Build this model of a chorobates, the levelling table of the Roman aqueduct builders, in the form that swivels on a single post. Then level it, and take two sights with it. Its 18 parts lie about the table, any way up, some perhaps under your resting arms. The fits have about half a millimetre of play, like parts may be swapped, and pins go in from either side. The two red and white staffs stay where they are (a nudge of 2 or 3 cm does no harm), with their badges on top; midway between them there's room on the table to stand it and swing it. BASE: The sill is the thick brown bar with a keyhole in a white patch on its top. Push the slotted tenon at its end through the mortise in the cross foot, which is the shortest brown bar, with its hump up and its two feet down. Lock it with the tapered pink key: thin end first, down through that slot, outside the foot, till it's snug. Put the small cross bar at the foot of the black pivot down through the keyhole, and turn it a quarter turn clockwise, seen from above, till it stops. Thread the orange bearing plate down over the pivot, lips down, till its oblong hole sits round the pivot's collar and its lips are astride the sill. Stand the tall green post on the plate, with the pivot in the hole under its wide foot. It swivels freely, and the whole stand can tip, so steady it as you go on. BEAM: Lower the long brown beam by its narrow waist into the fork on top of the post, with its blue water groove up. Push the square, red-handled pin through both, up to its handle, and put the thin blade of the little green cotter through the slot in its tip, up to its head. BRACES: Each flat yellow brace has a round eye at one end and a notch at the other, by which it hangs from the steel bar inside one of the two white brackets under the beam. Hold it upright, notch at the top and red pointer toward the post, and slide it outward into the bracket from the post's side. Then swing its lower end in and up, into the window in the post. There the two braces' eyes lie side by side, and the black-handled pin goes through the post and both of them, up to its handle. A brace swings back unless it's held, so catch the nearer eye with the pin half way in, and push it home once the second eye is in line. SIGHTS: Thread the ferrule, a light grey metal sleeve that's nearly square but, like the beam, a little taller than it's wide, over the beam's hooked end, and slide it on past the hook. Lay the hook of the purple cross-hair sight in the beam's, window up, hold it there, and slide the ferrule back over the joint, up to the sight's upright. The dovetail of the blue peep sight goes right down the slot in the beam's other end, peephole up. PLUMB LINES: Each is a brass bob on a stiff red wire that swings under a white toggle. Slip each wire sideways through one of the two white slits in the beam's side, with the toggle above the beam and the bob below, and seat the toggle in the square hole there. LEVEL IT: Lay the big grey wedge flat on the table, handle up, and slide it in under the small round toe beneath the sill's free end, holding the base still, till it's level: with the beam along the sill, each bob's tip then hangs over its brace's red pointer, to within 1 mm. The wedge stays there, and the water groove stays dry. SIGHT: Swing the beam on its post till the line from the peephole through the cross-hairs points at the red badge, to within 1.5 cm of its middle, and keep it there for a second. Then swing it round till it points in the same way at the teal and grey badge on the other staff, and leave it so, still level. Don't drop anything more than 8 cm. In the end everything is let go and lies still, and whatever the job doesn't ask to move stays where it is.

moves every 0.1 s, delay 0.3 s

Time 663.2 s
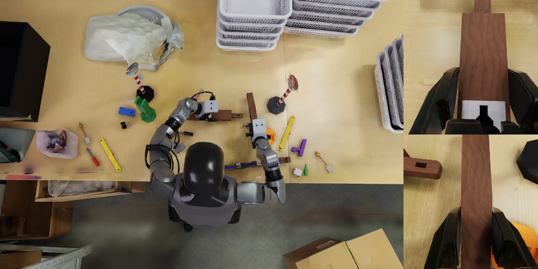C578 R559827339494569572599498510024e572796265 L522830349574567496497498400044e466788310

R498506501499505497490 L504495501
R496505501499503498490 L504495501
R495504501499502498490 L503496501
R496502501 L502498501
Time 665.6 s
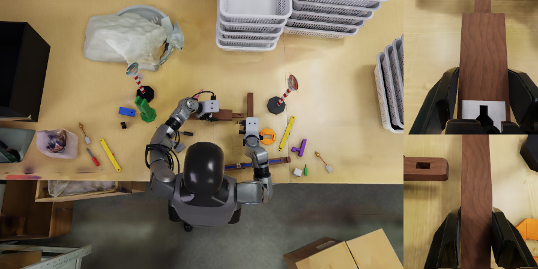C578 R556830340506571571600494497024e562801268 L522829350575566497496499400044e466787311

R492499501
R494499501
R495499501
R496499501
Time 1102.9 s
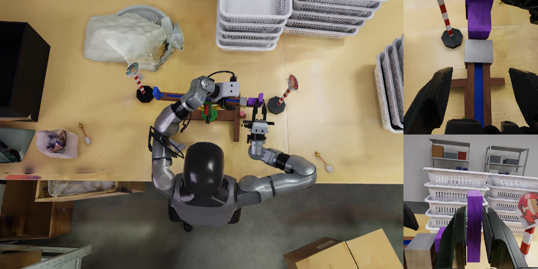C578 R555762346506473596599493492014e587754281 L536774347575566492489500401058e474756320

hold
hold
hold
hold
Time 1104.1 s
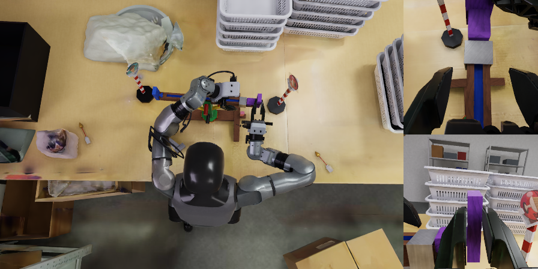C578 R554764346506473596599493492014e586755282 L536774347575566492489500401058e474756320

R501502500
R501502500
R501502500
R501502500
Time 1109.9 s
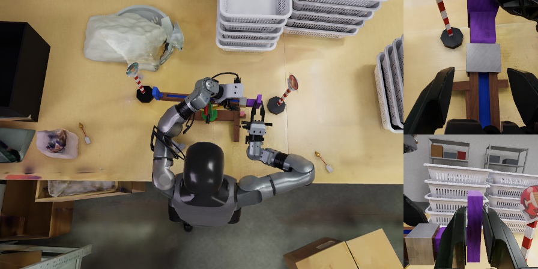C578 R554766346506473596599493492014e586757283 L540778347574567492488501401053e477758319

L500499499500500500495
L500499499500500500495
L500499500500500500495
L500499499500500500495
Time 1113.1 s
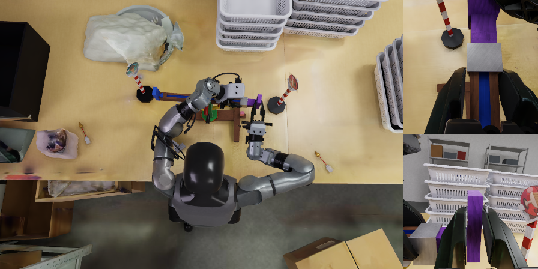C578 R554765346506473596599493492014e586757283 L541778347574567492489501401030e478758319

L505497499
L503497499
L502497499
L502497499
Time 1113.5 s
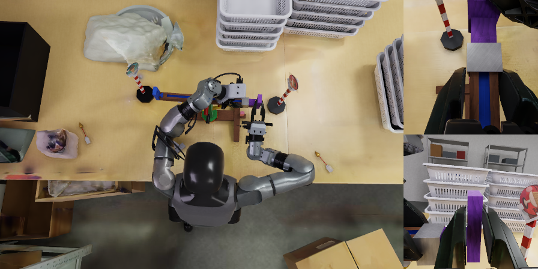C578 R555766346507473596599493491014e586757283 L542778347574567492490500401030e479758319

L502497499
L502497500
L502497500
L502497499
L502497499
L502497499
L502497500
L502498500
L502498500
R499500500 L503497499
L505497499
L506498499
R498500500 L505498500
L505498500
L505498500
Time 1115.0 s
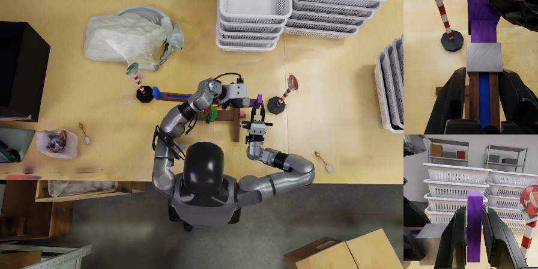C578 R554766346507473596599493491014e586757283 L543778347575566493490500400030e479758319

L505498499
L505498499500500501500
L505498499
L505498500
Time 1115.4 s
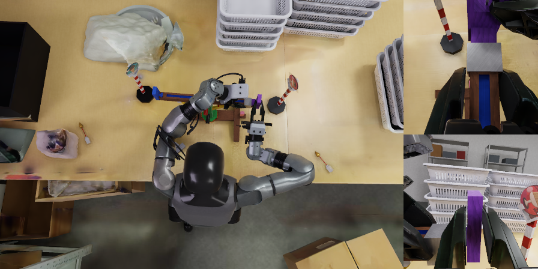C578 R554766346507473596599493491014e586757283 L544778347575566492490500401030e481758319

L505499499
L505499499
L503499500
L502499500
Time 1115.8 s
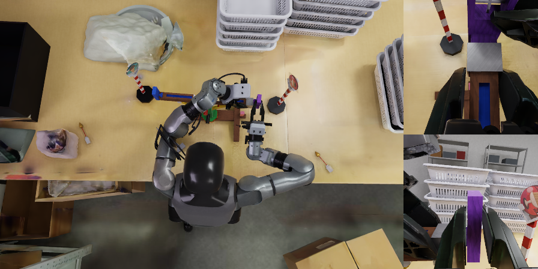C578 R554765346507473596599493491014e586757283 L546778346575566492491499400030e482757319

hold
hold
hold
L502499499
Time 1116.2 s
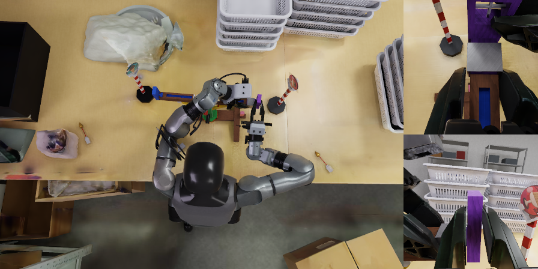C578 R554766346507473596599493491014e586757283 L547778346575566492490499400030e483757318

L504499499
L505500499
L505500499
L504500500
L504500500500501500500
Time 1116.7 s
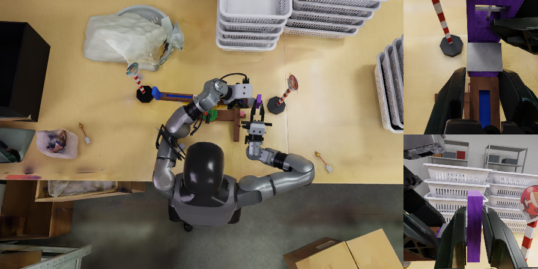C578 R554765346507473596599493491014e586757283 L547778346574566492490500400030e484756318

L505501499
L505501498
L504500498
L503500499
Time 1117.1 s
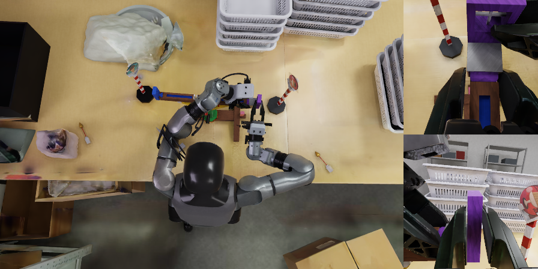C578 R554766346507473596599493491014e586757283 L548778346574566492490499401030e485756318

L503500499
L503500499
L503500499
L503500499
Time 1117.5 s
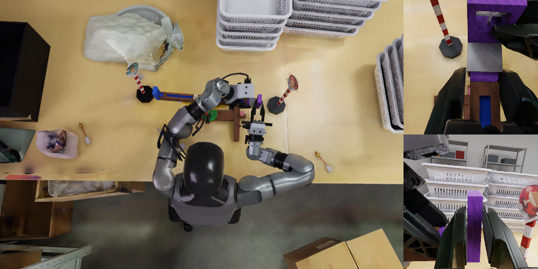C578 R554766346507473596599493490014e586757283 L549778346574566491490499401030e486756318

L503500499
L503500499
L503499499
L502500499
L502500499
L502499499
L503500499
L502500499501500500514
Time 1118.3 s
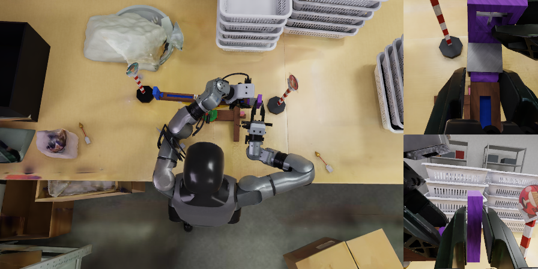C578 R555766346508474596599493490014e586757283 L549778346574566492490499401030e486756318

L500500500500500500512
R502502501 L497501501499499500506
R502502501 L497501501
R503502501 L497501502
R503502501 L497502502
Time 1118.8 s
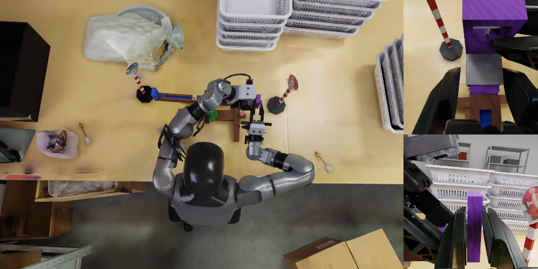C578 R553765346505473596600493493014e586757283 L550777346575566492488501401041e486756318

R502502501 L497503502
R503502501 L497502502
R503502501 L497502501
R503502500 L497502501
R503502501 L497502501
R503502501 L497503502
R503502501 L497503502
R503502500 L497502502
R503502500 L497502502
R502501500499501500514 L497502502
R501501500500501500512 L497502502
R502501501500501500509 L497502501
R504501501 L498502500
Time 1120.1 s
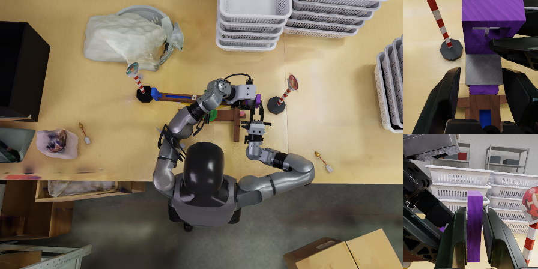C578 R553765346505473596600494493014e586757283 L550777346575566492488501401041e486756318

R505500501
R505500501
R505500501
R506500500
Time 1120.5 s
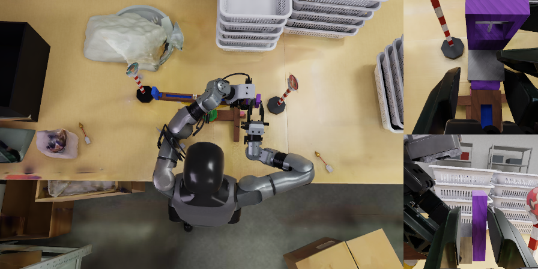C578 R552765346504473596600494495024e586757283 L549778347574566493490501401041e486756318

R506500500500503499500
R506500501500503499500
R506500501500503499500
R506500501500503499500
R507500501500503499500
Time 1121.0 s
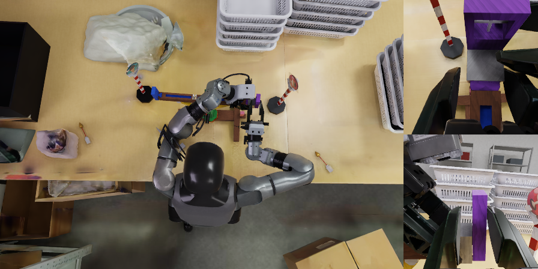C578 R552765346503473596600494495024e586757283 L549778346574566493490500401041e486756318

R507500501500504499500
R507501501500504500500
R506501500500503500500
R506500500
R506500500
R506500501
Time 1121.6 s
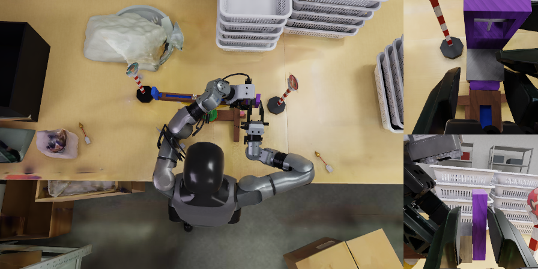C578 R552765346503473596600494495024e586757283 L549778346574566492490500401041e486756318

R506500501500503499500
R506500501500503499500
R506500501500503499500
R509501495500503499500
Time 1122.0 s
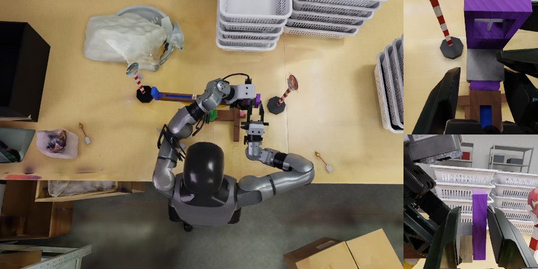C578 R552765346503473596600494495024e586757283 L549778346574566492490500401041e486756318

R512501490500503500500
R510503476
R506504466
R503503473499501495500
R501501485498500491500
R503502495498501492500
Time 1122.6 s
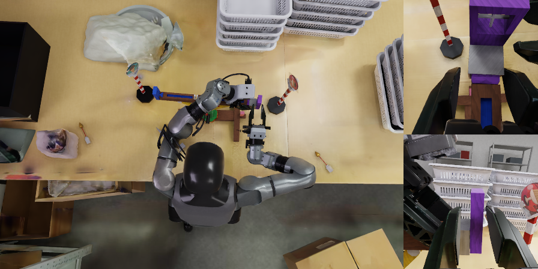C578 R553767341503474597600494495024e587756280 L549778346574566492490500401041e486756318

R503503498499502496500
R505501499500503498500
R506501499499503499500
R506501499
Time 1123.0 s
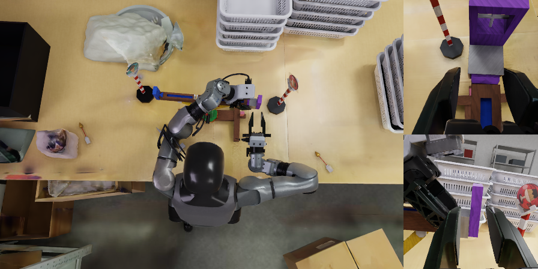C578 R553767336500475597599487497024e588754277 L549778346574566492490500401041e486756318

R506501499
R506502500500503500500
R506502500500503500500
R507502500500503499500
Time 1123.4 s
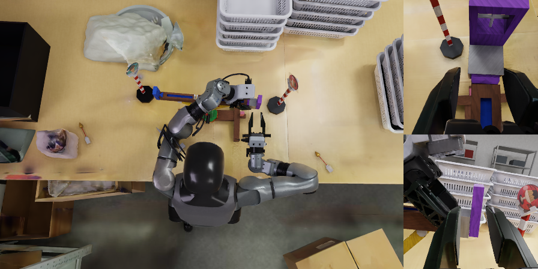C578 R552767335499475597599487497024e588754276 L549778346574566492490500401041e486756318

R507501500500503499500
R507502500499503499500
R507502499499503499500
R507502499499504499500
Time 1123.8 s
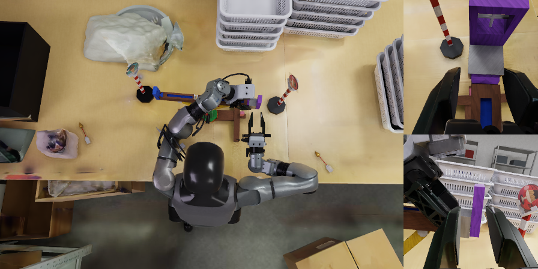C578 R552767336499475597599487498024e588754277 L549778346574566492490500401041e486756318

R506502500499504500500
R507502500499504500500
R507502500499503500500
R506505498496501492535
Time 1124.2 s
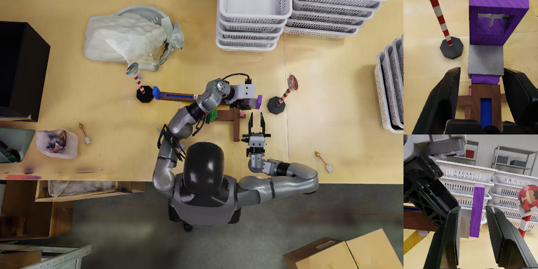C578 R552767335499475597599486498024e588754276 L549778346574566492490500401041e486756318

R506509497493500484535
R509518496488499477522
R511525496485498475505
R519534494481497474500
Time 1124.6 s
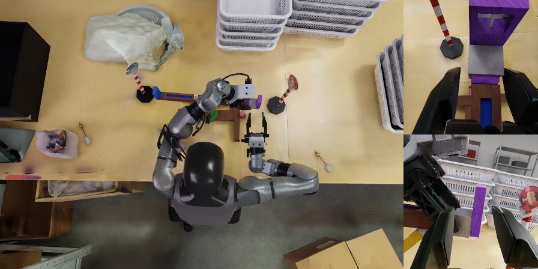C578 R552767335496477597598481500046e588752275 L549778346574566492490500401041e486756318

R525541493479498474500
R536546492477500474500
R542549490476501475500
R552550488475503476500
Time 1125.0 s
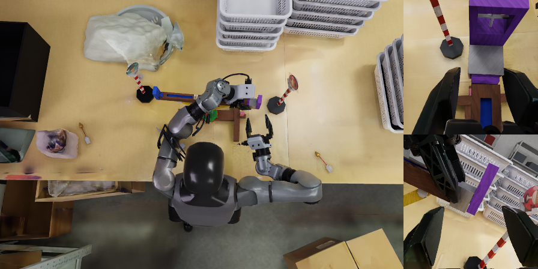C578 R554775333485497599588454512059e587745268 L549778346574566492490500401041e486756318

R557550486474504477500
R562548483474506479500
R566546480475507480500
R569541478475509482500
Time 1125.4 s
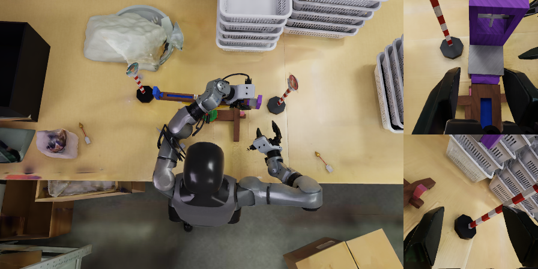C578 R566792330485530594571436531059e585740264 L549778346574566492490500401041e486756318

R571538476475510482500
R571534474476512484500
R572530472476513485500
R574525469476515485500
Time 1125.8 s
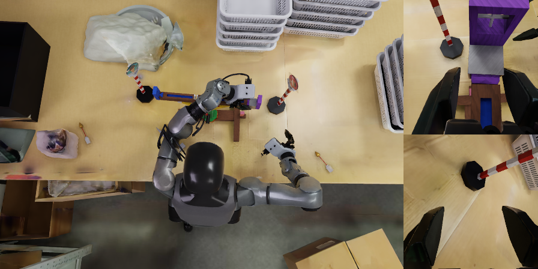C578 R584808324497560580558436550059e585740264 L549778346574566492490500401041e486756318

R575521467476517486500
R575515463475520486500
R575510460475522486500
R564504463479522488500
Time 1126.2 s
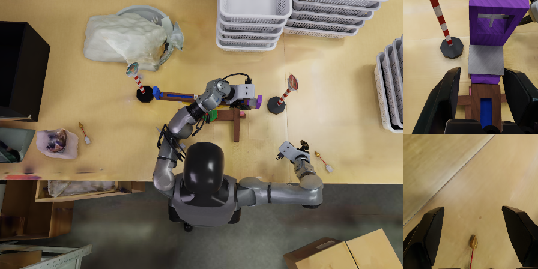C578 R604821314515581557555445563059e587743266 L549778346574566492490500401041e486756318

R556498468483521489500
R544493474488519491500
R536492478490516492500
R528491483493513493500
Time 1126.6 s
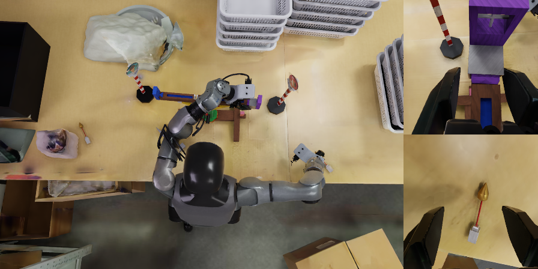C578 R624828303532591527563459566059e588748270 L549778346574566492490500401041e486756318

R524491486495511494500
R521490488497509494500
R519491490498507494500
R516492492499505495500
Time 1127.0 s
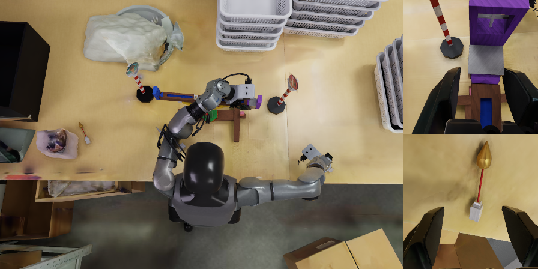C578 R631828298538592509571464561059e588751272 L549778346574566492490500401041e486756318

R514492493499504495500
R513492494500504495500
R512493495500503495500
R511493496501503496500
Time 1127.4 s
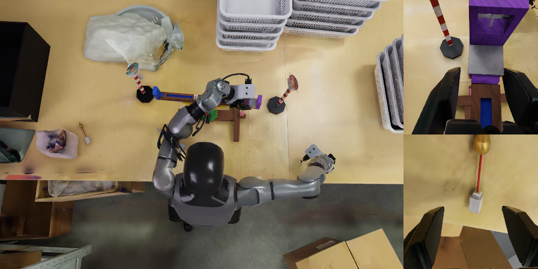C578 R634828296540592504573466559059e588752273 L549778346574566492490500401041e486756318

R512493496501502496500
R512492496501502495500
R512492496501502495500
R511493496501502495500
